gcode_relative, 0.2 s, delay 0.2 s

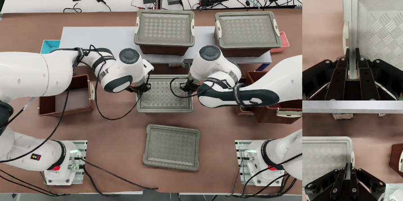R 305 -153 154, 0 0 -100, -1 -100 0, 12. L 305 116 152, 0 -1 -100, -1 -100 1, 12. Camera -43 32 1036, 32 2 -95, 0 -100 -3

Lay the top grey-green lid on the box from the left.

T1 G91 G1 X-0.5 Y-0.3 Z0.4 A0.0 B0.0 C0.0 S0.0
T2 G91 G1 X0.1 Y0.1 Z-0.5 A0.0 B0.0 C0.0 S0.0
